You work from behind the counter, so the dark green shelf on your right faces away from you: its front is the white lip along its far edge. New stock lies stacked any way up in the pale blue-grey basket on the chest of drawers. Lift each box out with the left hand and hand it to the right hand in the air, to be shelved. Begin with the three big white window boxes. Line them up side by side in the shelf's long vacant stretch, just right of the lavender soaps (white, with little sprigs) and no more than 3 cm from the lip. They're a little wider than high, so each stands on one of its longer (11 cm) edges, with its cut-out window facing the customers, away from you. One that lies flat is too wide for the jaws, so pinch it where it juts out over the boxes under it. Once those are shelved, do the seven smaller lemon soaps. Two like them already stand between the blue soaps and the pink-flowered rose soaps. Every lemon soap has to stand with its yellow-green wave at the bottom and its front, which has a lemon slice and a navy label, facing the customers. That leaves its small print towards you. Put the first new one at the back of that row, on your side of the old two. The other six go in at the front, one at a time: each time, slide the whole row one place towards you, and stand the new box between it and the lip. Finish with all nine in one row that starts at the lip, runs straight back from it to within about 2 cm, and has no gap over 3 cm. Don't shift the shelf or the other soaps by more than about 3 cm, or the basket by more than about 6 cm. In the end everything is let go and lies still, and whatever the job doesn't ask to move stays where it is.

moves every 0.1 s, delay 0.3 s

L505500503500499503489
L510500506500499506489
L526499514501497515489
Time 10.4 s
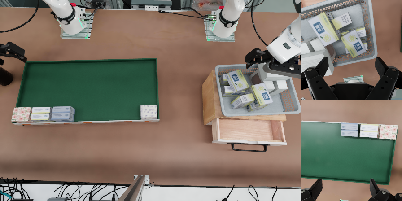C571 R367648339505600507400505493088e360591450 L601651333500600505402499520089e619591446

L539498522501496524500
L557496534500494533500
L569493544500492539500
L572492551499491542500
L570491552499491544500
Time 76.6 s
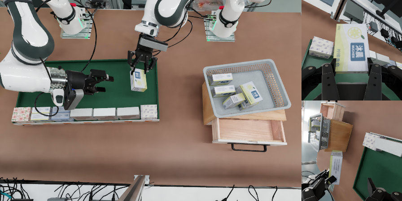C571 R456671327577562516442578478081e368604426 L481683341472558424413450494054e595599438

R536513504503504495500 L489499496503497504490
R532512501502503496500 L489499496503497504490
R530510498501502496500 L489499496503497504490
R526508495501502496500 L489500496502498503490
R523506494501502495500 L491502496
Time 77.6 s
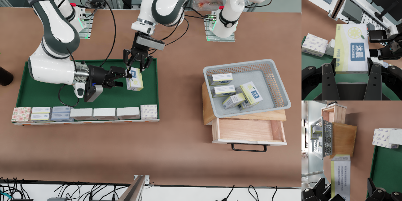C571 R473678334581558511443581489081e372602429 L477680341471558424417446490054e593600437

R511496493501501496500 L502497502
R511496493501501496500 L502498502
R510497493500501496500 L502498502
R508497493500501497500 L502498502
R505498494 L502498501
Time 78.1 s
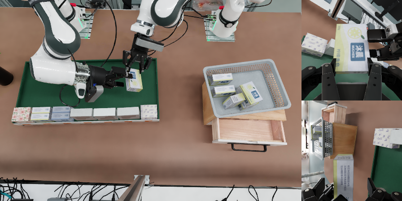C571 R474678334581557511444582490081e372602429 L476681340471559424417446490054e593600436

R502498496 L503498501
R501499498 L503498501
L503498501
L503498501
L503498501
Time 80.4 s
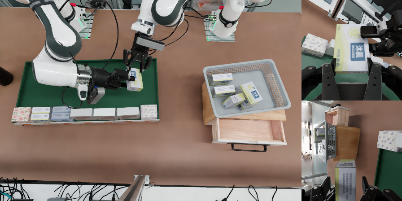C571 R476678331583555510446584491055e373604427 L477680340471558424417446490054e593600437

R500500501500500500466
R500500501500500500466
R500500501500500500466 L499500500500500500530
L499500500500500500530
L501497504500500500530
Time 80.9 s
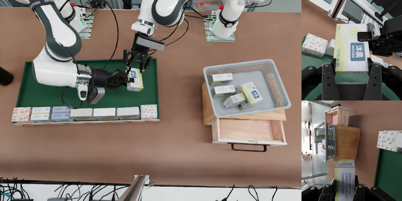C571 R476678332583555510446584491033e373604427 L477681340471558424417446490054e593600437

L502494508500500500523
R493500500501502501490 L510487516501498500511
R486501499502504502490 L518482524502497500500
R465506497505511506490 L536480523505491499500
R446511496508518510490 L552480519507486499500
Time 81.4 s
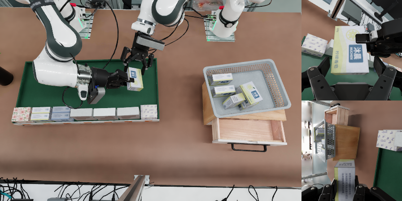C571 R476678332583555510446584491033e372603428 L477679341471558424417445490084e594599438

R425517496512526514490 L572486504510477499500
R411519499515530516490 L585493492513471499500
R403521502516532518490 L593500483516467499500
R400523504516532519490 L594504478518466499500
R400524504516532520490 L593505475518465500500
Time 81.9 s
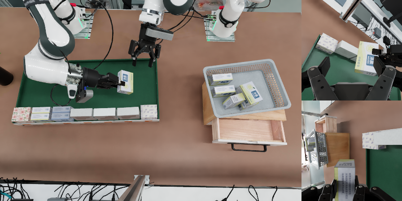C571 R462683330580560501440580506033e370600433 L490673345481565426421445472084e600594447

R402524504516532520490 L591505473518465500500
R404524503516532520490 L588504473519465501500
R404523501516532519490 L584502472519465501500
R404522499516532519490 L582501470519465501500
R404522498516532519490 L580502469519465501500
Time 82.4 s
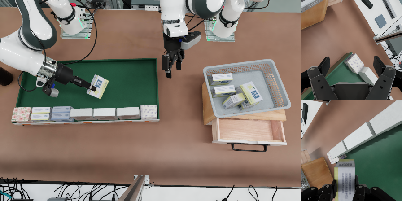C571 R426693330562577486435560546033e364593445 L527673336512580442445456429084e606592451

R404521497515533519490 L576505466520465501500
R405521496515533519490 L574508463521465502500
R405521495515533519490 L568510463520467502500
R405521495515532519490 L563511463519468502500
R409522494514530518490 L550511467517473501500
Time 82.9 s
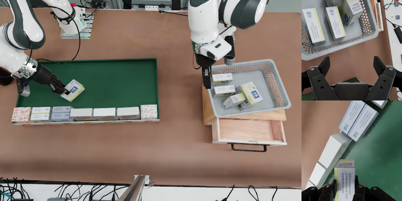C571 R390702331537592485450533580033e361592449 L562671327531591472486475404084e609593445

R413523492514529517490 L540510471514477501500
R425520488513525515490 L524509477511483501500
R436516485511521514490 L513508482508487500500
R452511484509515511490 L502506488505492500500
R464507484506511509490 L497505492503494499500
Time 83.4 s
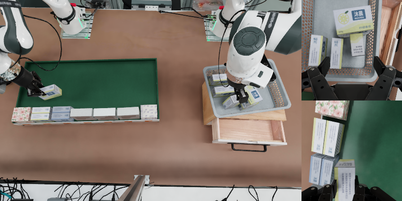C571 R358710333513599492480511597033e358593446 L588673318533594502521495402084e609599428

R476503486504507507490 L494505495502496499500
R483500488503504507490 L495505496502496499500
R487498490503503506490 L495506497502496499500
R488498490502502506490 L495506497502496499500
R489498490502502505490 L494506496502497499500
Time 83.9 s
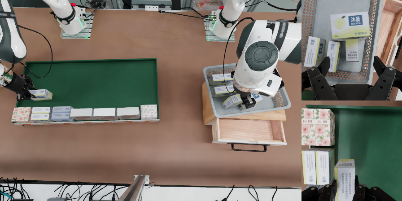C571 R345715332506600498495502600033e356595440 L591673315532594508527499404084e608603422

R489498490502502505490 L495504495
R491499491501501504490 L496501496
R493500492501501503490 L499499497
R496501495 L501497499
R498501499 L502496501
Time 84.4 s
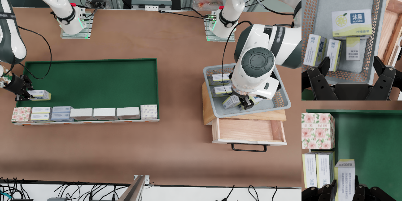C571 R343714331503600500497500600033e356596439 L590675314533594511530501405084e607605419

L503497502
R501499502 L503499502
R502498502 L502500503
R502498502 L502500503
R502498502 L501500503
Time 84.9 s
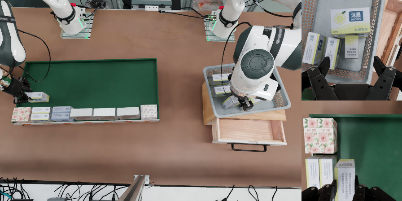C571 R342715329501600501498499600033e356597436 L589674313533594511530501405084e607607418

R501498502 L501500503
R500498502 L501500503
R500498502 L501500503
R500498502 L501500503
R501498502 L501500503
R501498502 L501499503
R501499502 L501499502
R501500502
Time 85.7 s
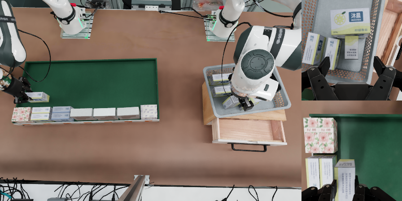C571 R342715329501600501498499600033e356597437 L590674313533594511530501405084e607606418

R501501502
R501502502
R501502502 L500501498
R501501502 L500501497
L500501498
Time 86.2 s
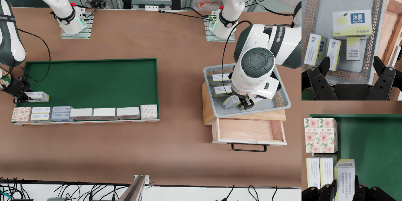C571 R342714329501600501498499600033e356597437 L590674315533594511530501405084e607606419

hold
hold
hold
hold
hold
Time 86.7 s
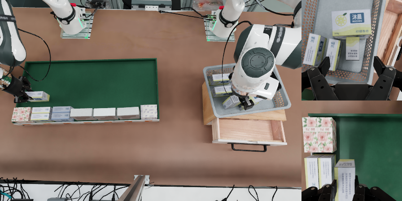C571 R342714330501600501498499600033e356597437 L590674314533594511530500405084e607606419

hold
R500503499 L500500499500501500478
R500504500 L500500499500501500478
R501512501 L501503500500500500478
R502519502 L502506500500500500493
R502533502 L505515501
R501543501 L508522502
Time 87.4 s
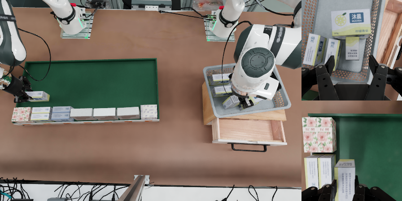C571 R342715330501600501498499600033e356597437 L590674314533594511530500404065e607606419

R501548498 L511528504
R500548496 L513531505
R501539494 L513530507
R501530493 L513527507
R502519492 L511520507
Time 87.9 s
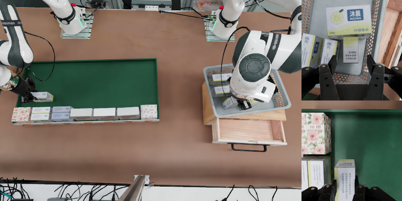C571 R342725332500600500498500600033e356598435 L592681314533594510529500404062e607606419

R503512492 L509514507
R503508493 L506507506
R504506493 L504503505
R504506493 L503500503
R503506493 L502498502
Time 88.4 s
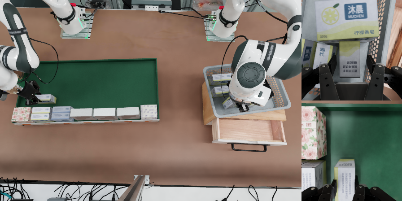C571 R342733332499600501498499600033e357600431 L595691315533594511529501404062e609605419

R503506493 L502498502
R503506493 L502497502
R503506493 L502497502
R501505494 L501498501
R500503494
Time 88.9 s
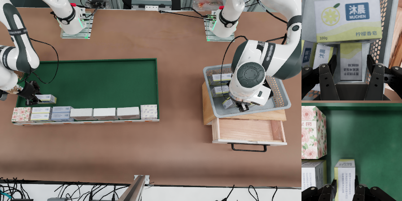C571 R342733332499600501498499600033e357600430 L596692315533594511529501404062e609604420

R500501495
R499499497
hold
hold
R500499502
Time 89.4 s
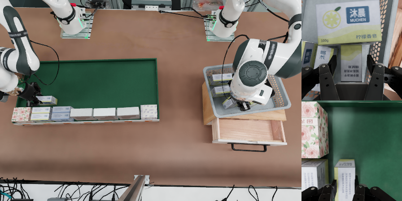C571 R343735330501600500498500600033e357601429 L596692316533594511529501404062e609604421

R500499503
R500499503
R500499503
R500499503
R500499503
R500499502
R500499502
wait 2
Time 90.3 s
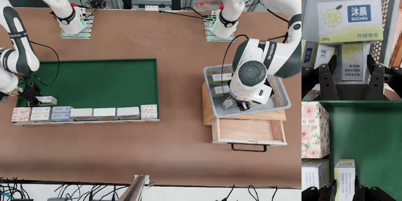C571 R343735330501600500498500600033e357602428 L596692316532594511530501405062e610604421

hold
R500487503500500501540 L501499499500500499460
R500474505500500501540 L501499499500500499460
R505458507498498502540 L500499499500500500460
R509445509497496504539 L500499500500500500460
R522443512494491509525 L499499500500499500467
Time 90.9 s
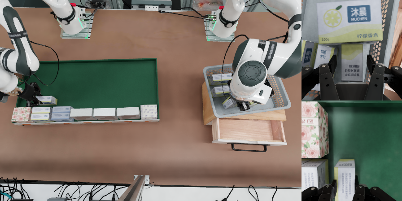C571 R343734331501600501498499600037e357601430 L596692316533594510530500404054e610604421

R533447516492488513512 L499498500500499500467
R550458520488484517500 L499494500500500500467
R563467522486481520500 L499489500
R570472521483479521500 L499474500
R573475520482478521500 L499460501
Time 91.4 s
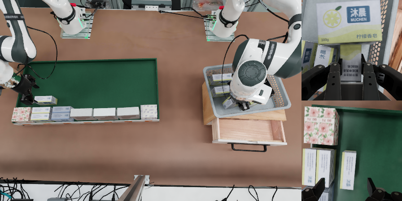C571 R349716331495600496488503599080e358595441 L596692316533594510530500405034e610604421

R572475518481477520500 L500443501
R570473516481476520500 L499432502
R569472515481475519500 L491432502500505501490
R570472514481475519500 L482437502500510502490
R571472514481475519500 L464452503499517503490
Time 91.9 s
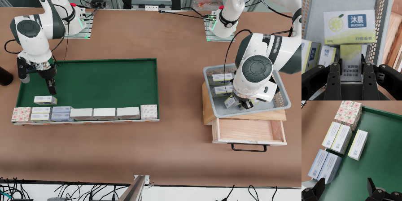C571 R375705337473593474458513590080e362590456 L596682315533594510531499405034e609603422

R571471514481476519500 L451464505499523504490
R571471514481476520500 L434479507498531505490
R572470513481476520500 L423489508497537506490
R573469512481475519500 L416495508495541507490
R575468510481475519500 L415500511494543507490
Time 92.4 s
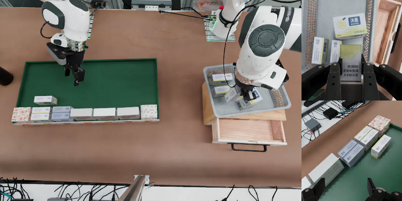C571 R402695341463576446429514568080e366589464 L586663316531595503517497402034e608602425

R577468508481475519500 L416502514494543506490
R580469506482475518500 L417502515494543506490
R583473505483474518500 L418501515494543506490
R586476505483474518500 L418501514495543507490
R586478505484474519500 L417501513495543507490
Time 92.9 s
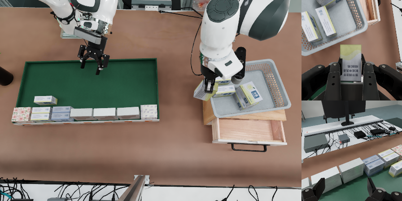C571 R427683347466551421409503541080e369589467 L552662318519597483469489406034e604600430

R588479506484473520500 L416501513495543508490
R585480504485474519500 L413502512496543509490
R582481502486475518500 L410504510496543509490
R571486495489479515500 L414505507497540508490
R562490490491482513500 L417506505497537508490
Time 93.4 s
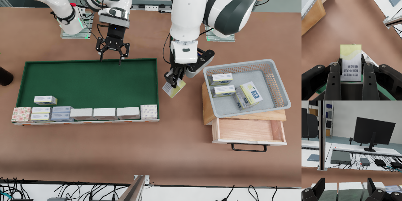C571 R454672350483526405402484513080e375590464 L520662322498595469426478436033e601599433

R548497480493487509500 L428504501498531508490
R538502473495490507500 L436501498499527507490
R529507467498493504500 L452499496500520506490
R523510463499494502500 L463498495501515505490
R520510465500495501500 L475497495501510505490
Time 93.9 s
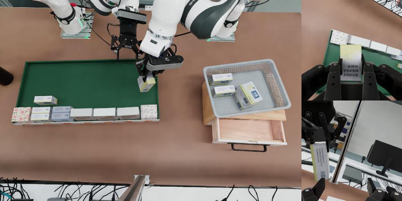C571 R472665348500511401406467496080e380592457 L492663327478592469408470477033e596602430

R519511468501494501500 L483497495502506504490
R519511475501494501500 L487497496502504504490
R520510480501494501500 L489497497502503504490
R519509487501494500500 L489497498502503504490
R519509491501494500500 L489498498502503504490
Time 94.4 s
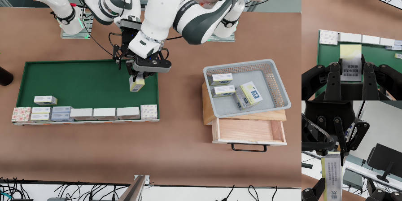C571 R474665336500510400406465496080e383595450 L484664327472591471406468489033e594606425

R518509494501494500500 L490498499502503503490
R518509494500494501500 L491499500502502502490
R517509495500494501500 L495500500
R517510497501494501500
R516509498501494501500 L503501499
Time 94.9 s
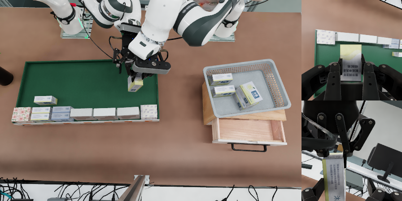C571 R475665332500510400406465496080e384596447 L482663327469591473407465491033e593607425

R516508498501494501500 L505500499
R513507498500495500500 L505500499
R509506498 L504500500
R506504500 L503500500
R503501501 L502500501
